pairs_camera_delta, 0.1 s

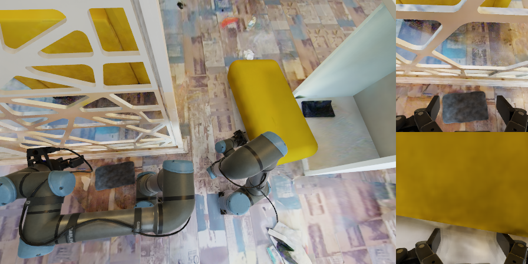R 367 45 1269, 76 -16 63, 43 85 -30, 87. L -562 118 775, -6 -17 98, 99 -10 4, 87. Camera 1217, 4 -34 -94

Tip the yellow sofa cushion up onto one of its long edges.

R: position x=+0 y=+0 z=+0 rotation rx=+0.0 ry=+0.0 rz=+0.1 grip=+1 | L: position x=+0 y=+0 z=+0 grip=+1
